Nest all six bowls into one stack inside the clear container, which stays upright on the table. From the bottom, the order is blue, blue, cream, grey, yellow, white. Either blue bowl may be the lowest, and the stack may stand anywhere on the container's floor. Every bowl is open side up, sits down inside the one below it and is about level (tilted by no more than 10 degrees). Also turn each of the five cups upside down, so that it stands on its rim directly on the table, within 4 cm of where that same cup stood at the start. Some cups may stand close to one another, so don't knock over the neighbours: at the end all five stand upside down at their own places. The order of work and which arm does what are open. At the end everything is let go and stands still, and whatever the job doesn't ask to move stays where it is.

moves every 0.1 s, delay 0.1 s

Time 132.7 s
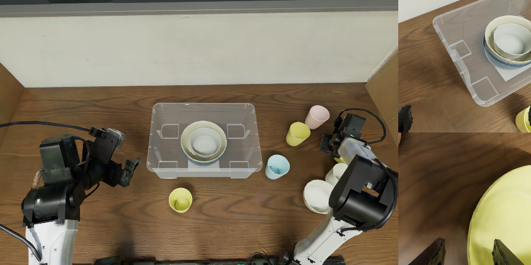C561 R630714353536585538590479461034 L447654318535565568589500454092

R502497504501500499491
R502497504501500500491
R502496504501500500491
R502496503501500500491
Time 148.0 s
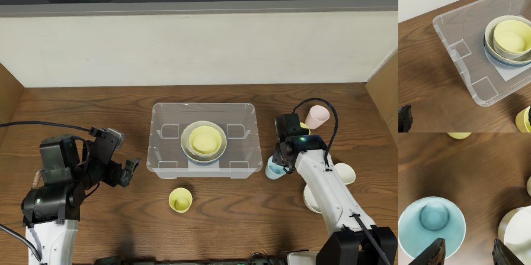C561 R576688326536590526589476461035 L447654318535565568589500454092

R526509472502511503500
R518504482503508503500
R515504484504508503500
R514506484504508503500
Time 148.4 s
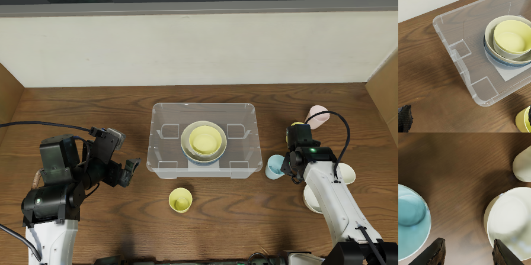C561 R583692318538590521585476453035 L447654318535565568589500454092

R515508480503509502500
R513506484503508502500
R511506490503506502500
R509506495504504502500
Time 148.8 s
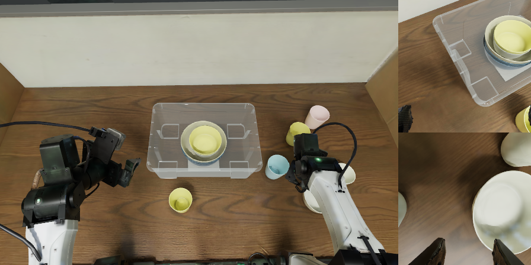C561 R587695312538591517581476447035 L447654318535565568589500454092

R507506498503503502500
R505505498503502502500
R505504499503502502500
R505505499503502502500
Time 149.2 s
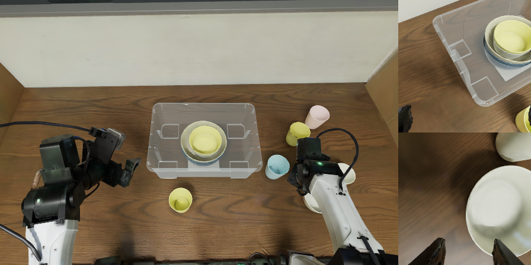C561 R589699310539591516579476444035 L447654318535565568589500454092

R505504500503501501500
R504503499503501501500
R503501500
R503498501
